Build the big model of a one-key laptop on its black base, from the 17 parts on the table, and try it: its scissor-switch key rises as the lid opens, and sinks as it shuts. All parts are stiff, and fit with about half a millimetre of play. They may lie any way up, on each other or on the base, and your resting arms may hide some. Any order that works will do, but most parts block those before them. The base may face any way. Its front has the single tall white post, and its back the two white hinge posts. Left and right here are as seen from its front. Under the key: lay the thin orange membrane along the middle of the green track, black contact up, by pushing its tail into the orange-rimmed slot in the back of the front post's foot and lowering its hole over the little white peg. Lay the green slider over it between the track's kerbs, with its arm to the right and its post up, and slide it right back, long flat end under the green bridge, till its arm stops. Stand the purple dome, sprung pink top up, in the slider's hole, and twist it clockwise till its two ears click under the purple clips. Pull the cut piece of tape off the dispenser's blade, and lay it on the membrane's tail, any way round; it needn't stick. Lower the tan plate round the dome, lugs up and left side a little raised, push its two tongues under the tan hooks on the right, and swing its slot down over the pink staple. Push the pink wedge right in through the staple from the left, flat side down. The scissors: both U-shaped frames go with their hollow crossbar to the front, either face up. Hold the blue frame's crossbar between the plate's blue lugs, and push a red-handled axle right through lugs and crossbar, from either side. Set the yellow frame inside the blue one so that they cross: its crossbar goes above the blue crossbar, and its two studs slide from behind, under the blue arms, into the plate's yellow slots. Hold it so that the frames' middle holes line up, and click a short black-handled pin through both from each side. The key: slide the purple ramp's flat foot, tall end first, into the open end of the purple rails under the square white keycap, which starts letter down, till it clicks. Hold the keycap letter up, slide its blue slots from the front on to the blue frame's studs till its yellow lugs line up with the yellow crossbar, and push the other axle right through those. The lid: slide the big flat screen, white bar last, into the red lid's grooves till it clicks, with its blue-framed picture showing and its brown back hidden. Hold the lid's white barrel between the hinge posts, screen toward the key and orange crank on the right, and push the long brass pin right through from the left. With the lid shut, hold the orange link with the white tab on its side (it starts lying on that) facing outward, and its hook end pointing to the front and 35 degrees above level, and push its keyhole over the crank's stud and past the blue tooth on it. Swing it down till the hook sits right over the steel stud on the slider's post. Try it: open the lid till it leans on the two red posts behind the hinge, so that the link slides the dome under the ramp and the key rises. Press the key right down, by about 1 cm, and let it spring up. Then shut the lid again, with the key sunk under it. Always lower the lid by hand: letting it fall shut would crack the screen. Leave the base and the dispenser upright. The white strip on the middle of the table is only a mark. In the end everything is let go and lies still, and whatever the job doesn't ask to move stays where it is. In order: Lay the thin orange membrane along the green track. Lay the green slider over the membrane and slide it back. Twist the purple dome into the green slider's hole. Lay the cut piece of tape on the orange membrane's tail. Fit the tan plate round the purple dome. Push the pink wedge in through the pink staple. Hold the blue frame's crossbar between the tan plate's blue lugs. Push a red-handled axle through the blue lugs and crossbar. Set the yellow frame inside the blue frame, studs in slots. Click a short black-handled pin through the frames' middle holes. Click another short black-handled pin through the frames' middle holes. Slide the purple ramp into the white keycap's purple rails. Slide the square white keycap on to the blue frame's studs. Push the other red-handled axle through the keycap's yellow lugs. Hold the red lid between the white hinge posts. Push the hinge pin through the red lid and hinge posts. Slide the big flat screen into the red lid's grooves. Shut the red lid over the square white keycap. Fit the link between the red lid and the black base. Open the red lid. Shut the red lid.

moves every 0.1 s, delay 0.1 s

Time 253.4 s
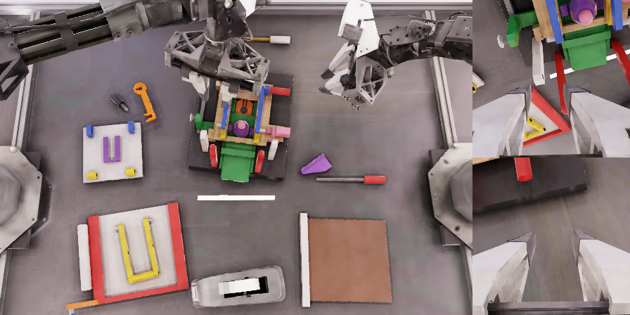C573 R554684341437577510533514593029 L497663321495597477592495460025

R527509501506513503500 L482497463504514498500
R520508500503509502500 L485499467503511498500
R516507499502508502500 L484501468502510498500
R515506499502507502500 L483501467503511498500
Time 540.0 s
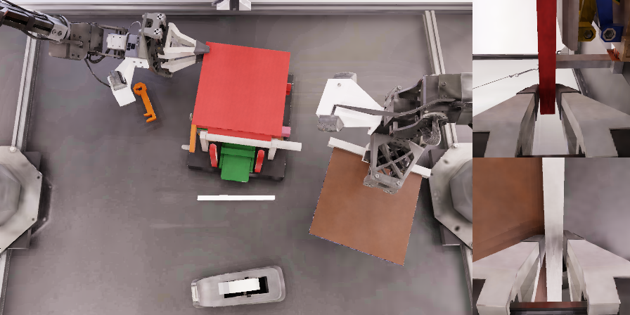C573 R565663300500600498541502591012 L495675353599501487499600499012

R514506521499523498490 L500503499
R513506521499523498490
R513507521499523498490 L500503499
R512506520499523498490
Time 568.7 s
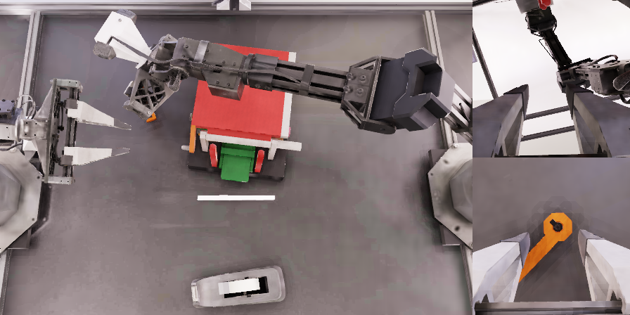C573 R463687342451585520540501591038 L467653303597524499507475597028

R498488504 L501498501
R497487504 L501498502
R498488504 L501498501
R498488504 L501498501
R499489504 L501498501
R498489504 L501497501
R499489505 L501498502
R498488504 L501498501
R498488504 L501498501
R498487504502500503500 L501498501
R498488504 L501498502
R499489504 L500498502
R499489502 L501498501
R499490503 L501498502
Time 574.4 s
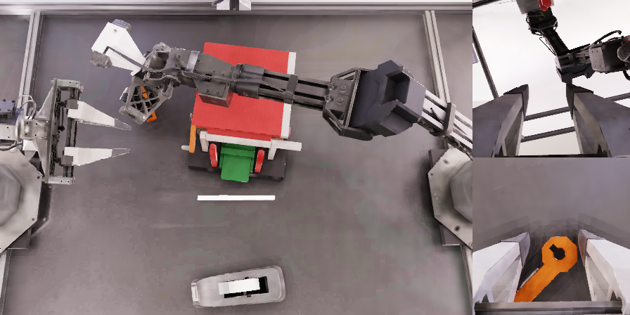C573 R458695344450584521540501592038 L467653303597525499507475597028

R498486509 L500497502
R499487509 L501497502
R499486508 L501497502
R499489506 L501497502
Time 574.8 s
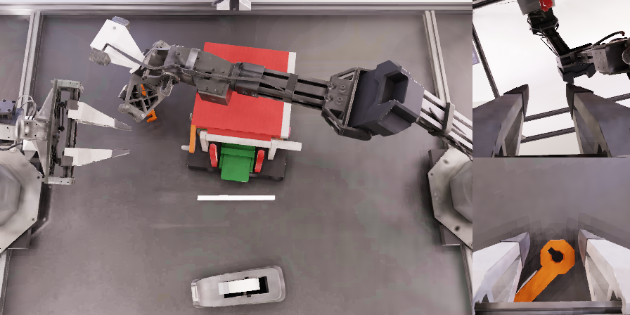C573 R458695344450584521540501592038 L467653303597525499508475596028

R500490504501500501500 L501497502
R501492503 L501498502
R500490504 L501497502
R500490505 L500497502
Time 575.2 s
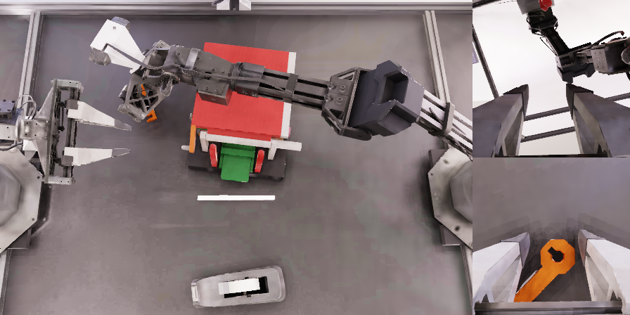C573 R458695344450584520540501592038 L467653303597525499507475597028

R500491505 L501497502
R499490505 L501497502
R499490506 L501497501
R499490506 L500497502
R500489506 L501497502
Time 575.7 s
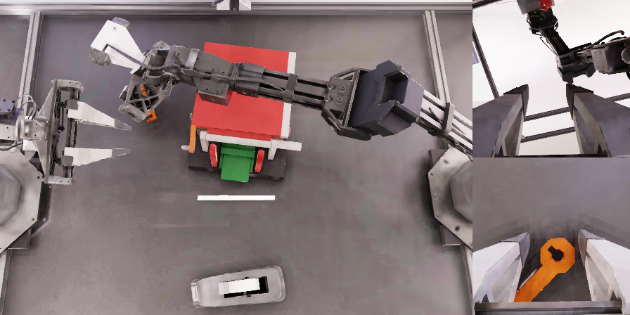C573 R459696344451585520540501592038 L467653303597525499507475597028

R499488506 L501496502
R499488506 L501498502
R499488506 L501497502
R499487506 L500498502
R499487506 L501497502
R499487506 L501498501
R499488506 L501498502
R499488505 L501497502
R499489506 L500497501
R499488505 L501497502
R499488505 L501498502
R499487505 L501497502
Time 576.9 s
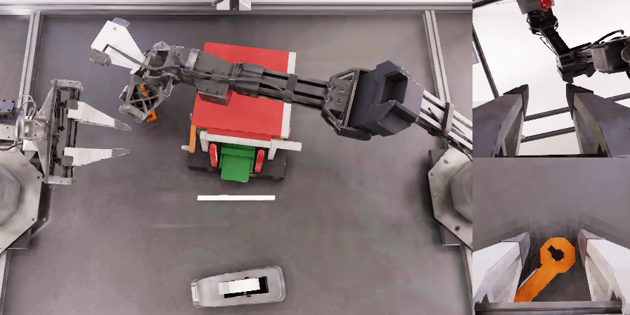C573 R458696344451585520540501592038 L467653303597525499507475597028

R499488505 L501497502
R499488505 L501497502
R500489506 L501497502
R499488505 L501497502
R499489505501500502474 L501497502
R499489505501500502474 L501497502
R499489504501500502485 L501497501
R500490505501501502487 L501498501
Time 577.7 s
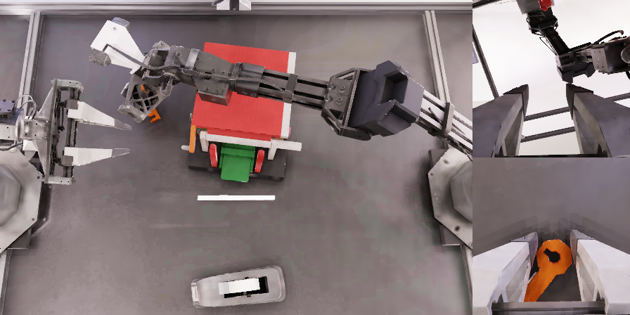C573 R458695344450584520540502592026 L467653303597525499507475597028

R500489505501501502487 L501498501
R500489505501500501487 L500497502
R500489504 L501497502
R501490505 L501497501
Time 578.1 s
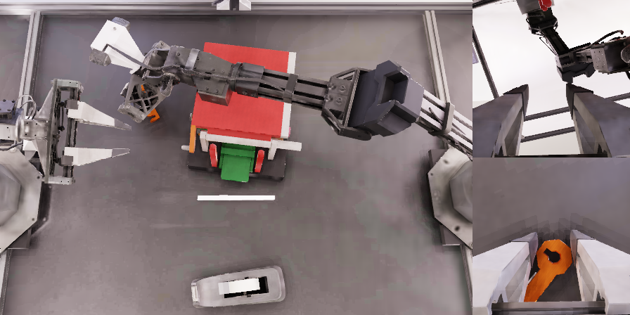C573 R458695344450584520540502592026 L467653303597525499507475597028

R500490505 L501497502
R499489505 L501497502
R499489505 L501497501
R500490505 L501498502
R500490505 L501497502
R499489505 L501497501
R499489505 L501497501
R499489505 L500497501
R499489505 L500497501
R499489505 L501498501
R499489505 L501497502
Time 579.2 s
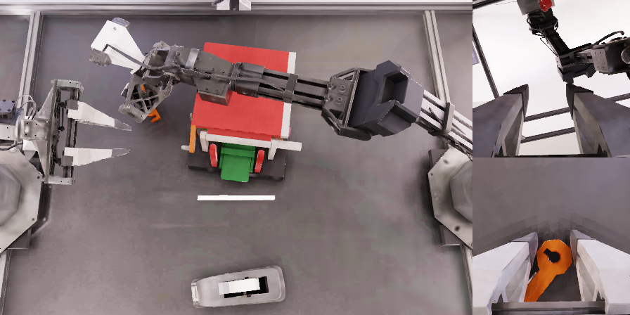C573 R459695344451585520540501592026 L467653303597525499507475597028

R501482503500502503490 L501496502
R504474499498504503490 L501497502
R507465498493509504490 L501496503
R509457498489513505490 L501495503
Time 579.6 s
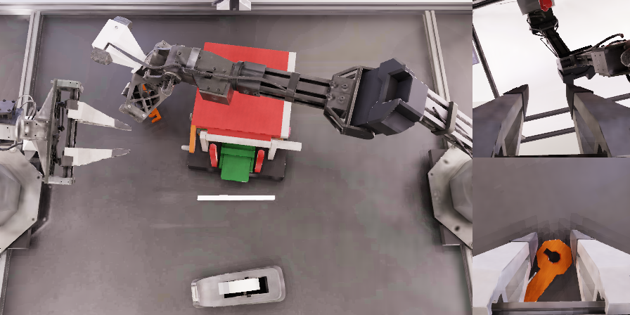C573 R460692343451585519544505590026 L467653303597525499508475596028

R509458499487516506490 L501496503
R508462500486517506490 L501495504
R508466502486517506490 L501495504
R508468503486517505490 L501496503
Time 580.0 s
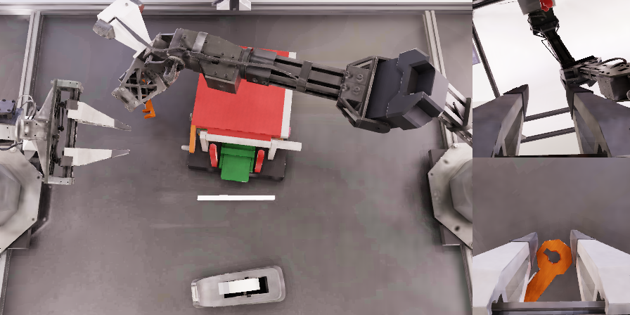C573 R462683341449585514559522577026 L466653303597525499508475596028

R508467502486517505490 L501496503
R508468501486517505490 L501495503
R508469499486516505490 L502495503
R509470499485516505490 L501495504
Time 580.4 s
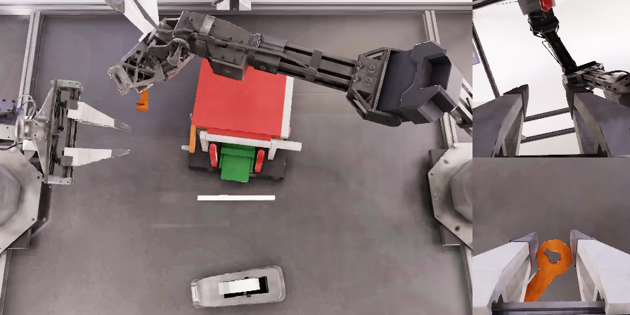C573 R464675340448585510572538558026 L466653303597525499508475596028

R510472497485517505490 L501496503
R511474497486517504490 L501496503
R511475497486517504490 L501496503
R511477495486516504490 L502495503
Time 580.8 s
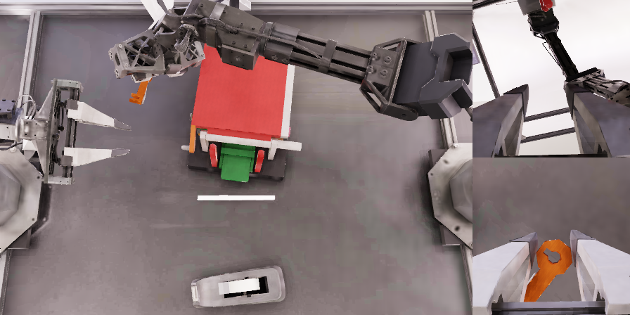C573 R466670338446584505580549534026 L466653303597525499508475596028

R511477494486516504490 L501496503
R511479494486517504490 L501496503
R512480494486517503490 L501496503
R512480496486517504490 L501496503
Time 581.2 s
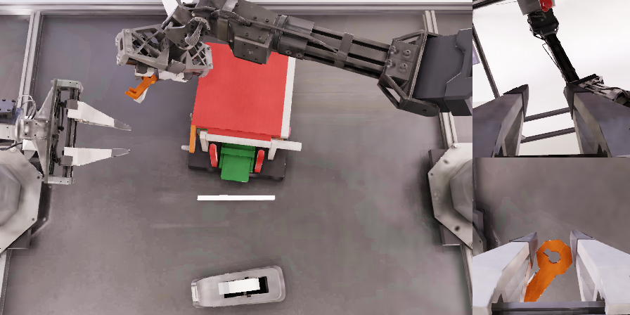C573 R469665334444583501583556507026 L466653303597525499508475596028

R512481495485516503490 L502495503
R512482496485516503490 L502495503
R512483495485517503490 L501496503
R511485494486517502490 L501496503
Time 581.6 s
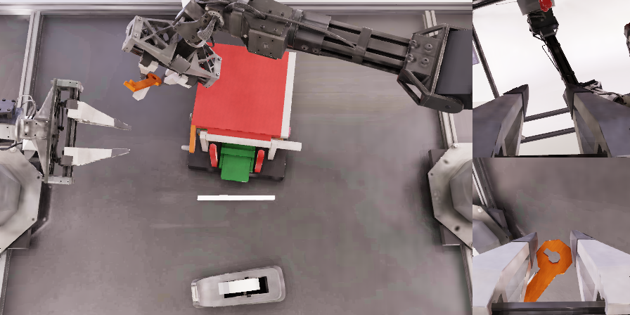C573 R472661331442581497580557479026 L466653303597525499508475596028

R510487495486516502490 L501496502
R510491495485516501490 L501496503
R509492495484516501490 L501496503
R509494495485516501490 L501496503
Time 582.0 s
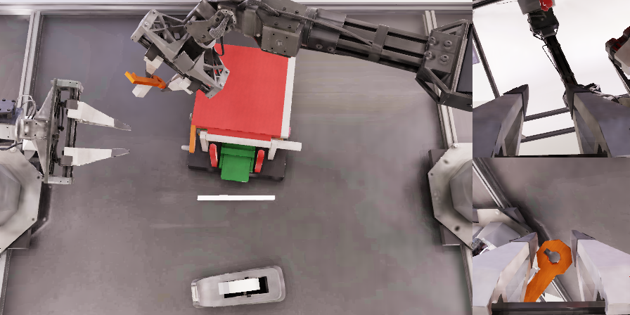C573 R475658328440580493572551453026 L466653303597525499508475596028

R508495495485516501490 L501496503
R508495495485516501490 L501496503
R509496495484516500490 L501496503
R509497496484516500490 L501496503
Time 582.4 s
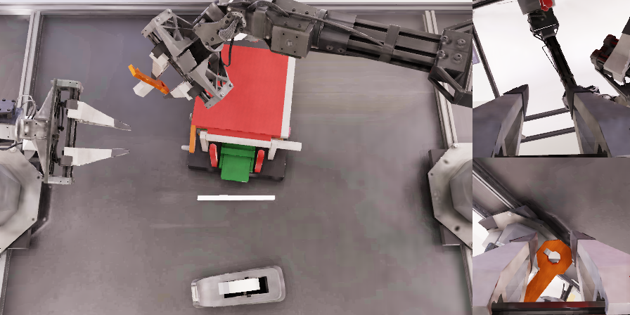C573 R476658326438578490561540431026 L466653303597525499508475596028

R508497495485516500490 L501496503
R508498495485516500490 L501496503
R508497494485516500490 L501496503
R507497492484516500490 L501496503
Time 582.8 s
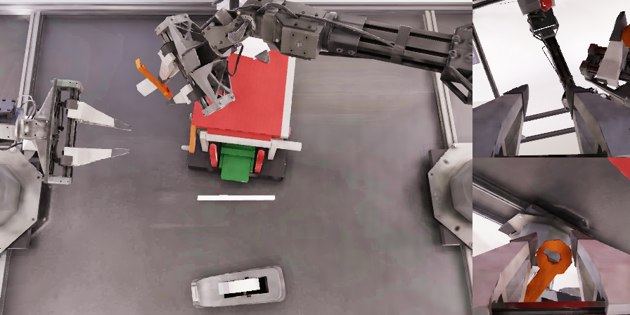C573 R478658324436576488545525414026 L466653303597525499508475596028

R507499493484516500490 L501496503
R505499493484515500490 L502495503
R504500495484515499490 L501496503
R504501495483515499490 L501496503
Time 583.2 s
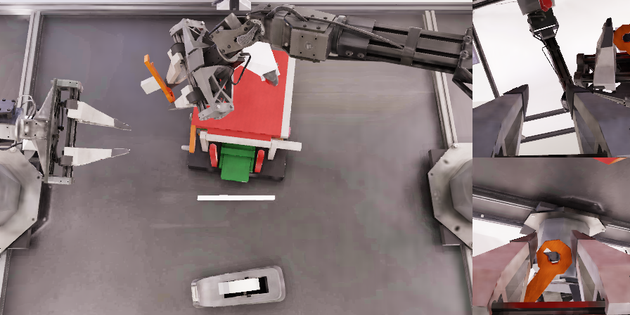C573 R479658322434574486527507404026 L466653303597525499508475596028

R503501497483516499490 L501496503
R503502499483516498490 L501496503
R502502499483516498490 L501497511
R502503499483515498490 L500499517
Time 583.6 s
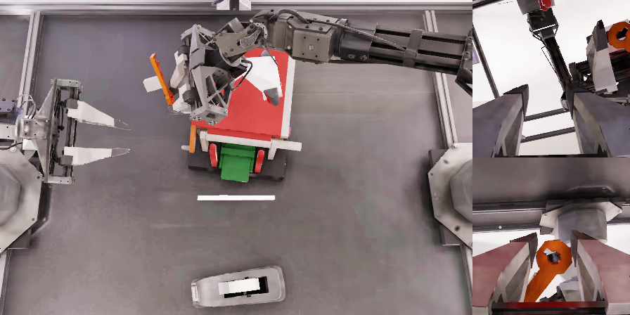C573 R479658321432572484508486401026 L467653304597524499508475596028

R502502498483515498490 L499501524
R502504496483515498490 L499502525
R502503497483515498490 L499503525
R501503496482515498490 L499502525
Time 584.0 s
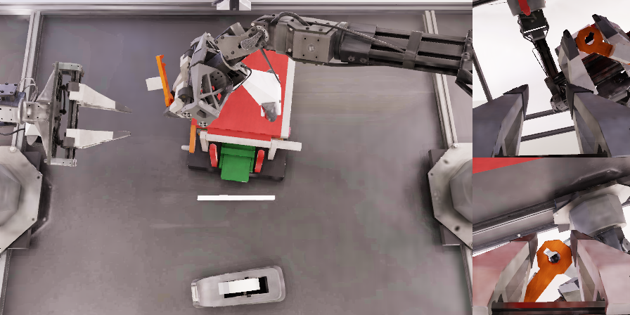C573 R479660320430570483490467406026 L466653312597524500507475597028

R501502494482515498490 L498502526
R501502493483515498490 L498502525
R501502494488510498490 L499501516
R502501493491507499490 L499500514
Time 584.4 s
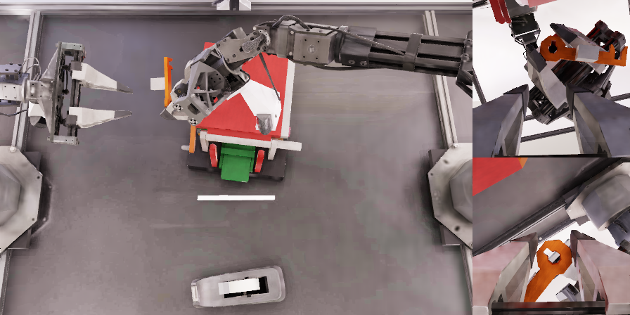C573 R478661320429568482474451417026 L466655320597524500506476597028

R502500494491506499490 L500500512
R502501494491506499490 L499500515
R502500494493505499490 L499499511
R502500497496503499490 L499499509
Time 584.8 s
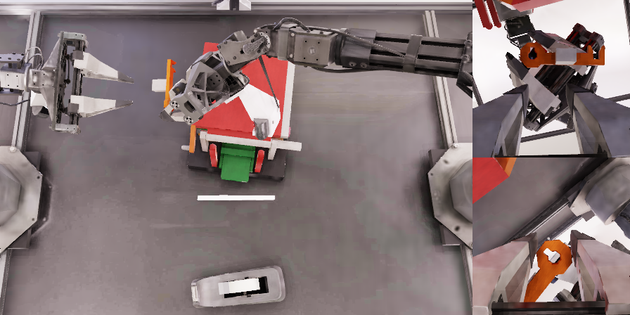C573 R478661319428567482469445423026 L466655325597524499507476597028

R502500497 L499499508
R502500497 L499499509
R502500498 L500499509
R502500498 L499499507
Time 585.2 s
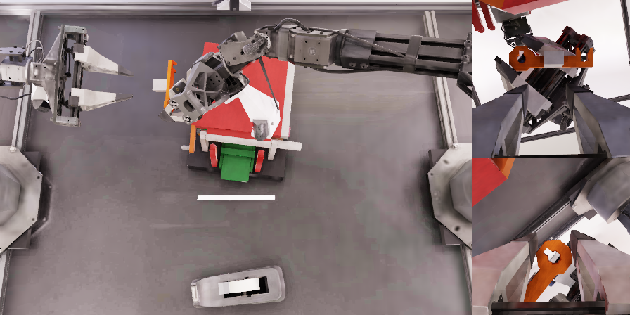C573 R478661319428567482468444423026 L466655327597524499507476597028

R502499499 L500499504
R502500499 L500498501
R502499499
R502501498 L500498500
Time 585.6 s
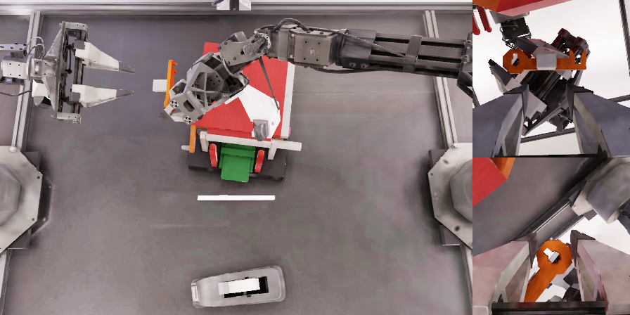C573 R478661319428567482468444423026 L466656328597524499507476597028

R502500499
R502501499
R502501499 L500498499
R502501498 L500498500
R502499499
R502501499 L500498500
R502500499 L500498500
R502501499 L500498500
R502500499
R502500498
R502499499
R502500498
R502499499
R502500499
R502500499 L508502499500501499500
R502499499 L516505499500503498500
R501500498 L521507498499503497500
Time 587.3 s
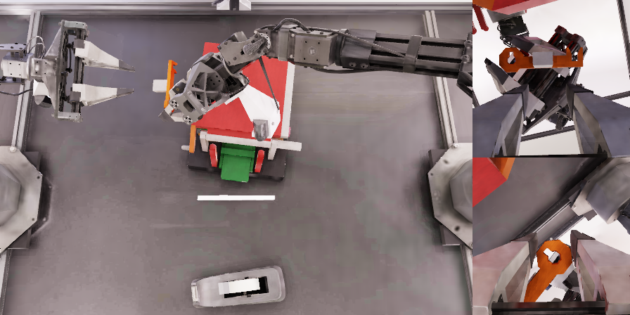C573 R478661319428567481468444424026 L467656328597523499507475596028

R502501499 L521506499499503497500
L515504500499502497500
L513502500
L511502500
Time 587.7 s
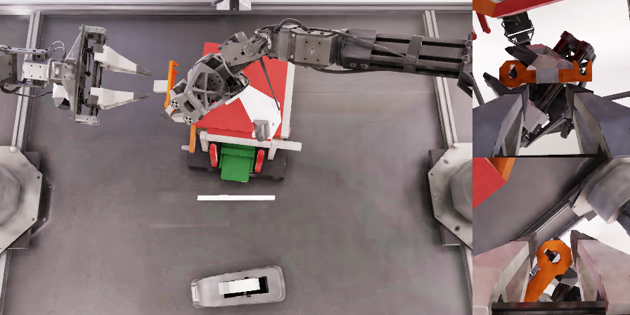C573 R479661319428567481468444424026 L473658328598520497508475596028

L510502500
L509502500
L510502499
L509501500
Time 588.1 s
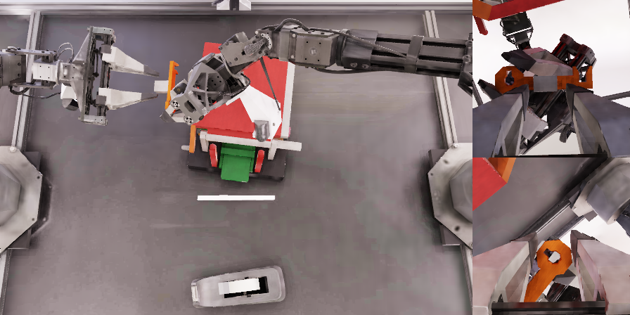C573 R479661319428567481467444424026 L476659328598519497508475597028

L506501499
L503500500
L501500499
L500501500
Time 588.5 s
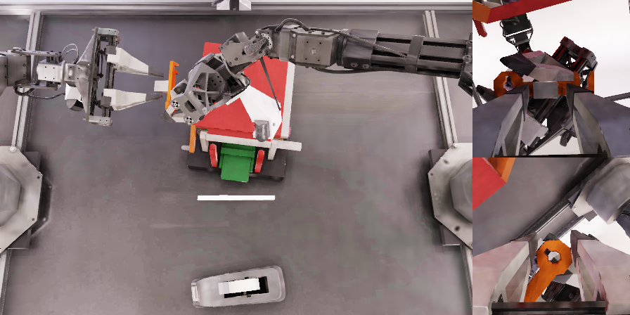C573 R479661319428567481467443424026 L477659328598519496508475597028

hold
hold
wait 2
L500500500500500501479
L500500500500500500479
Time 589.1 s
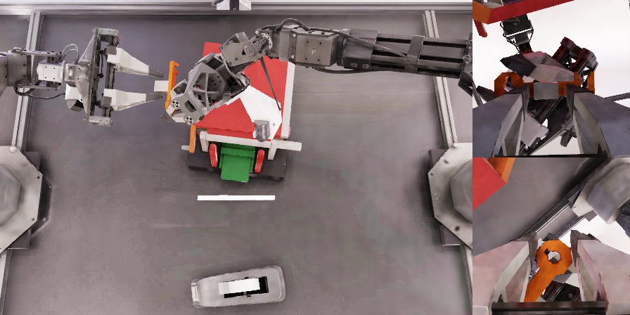C573 R479661319428567481467443424026 L477659328598520496509475596019

L500499500500500500489
L500499500500500500491
L500499500500500500491
L501498500500500500491
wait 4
R500500501501500500514
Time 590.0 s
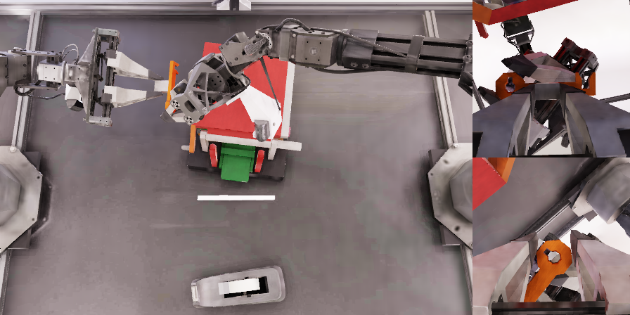C573 R479661319428567481467443424026 L477659328598520496509475596018

R500500502501500500512
R500500502501500500509 L501498501
R500500503
R507494503
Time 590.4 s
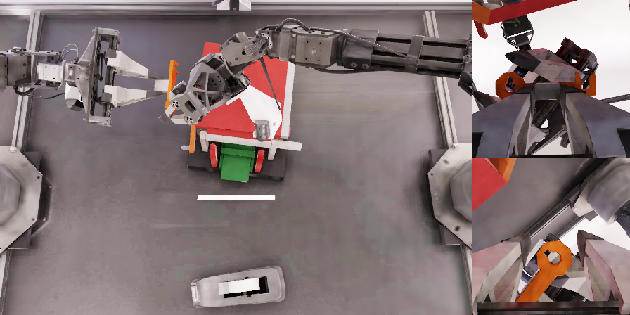C573 R479661319428567481467444424036 L477659328598520496509475596017

R513488506
R525484508502499499500
R533482511503498497500
R526489511503499498500
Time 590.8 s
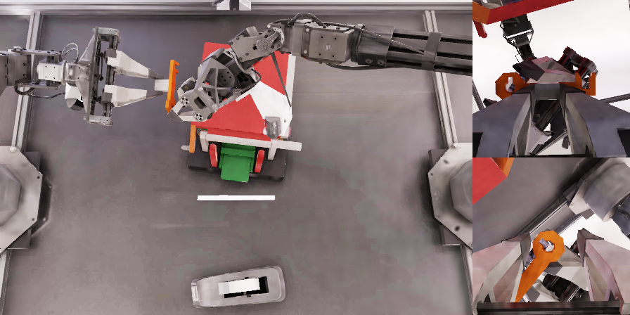C573 R485656319429568481468445423036 L477659328598520496509475596017

R528496510506498496500 L496503499501500500490
R535503509509495492500 L492505499502499501490
R538502508509494492500 L489508499
R540505511510494491500 L491514494505498504490
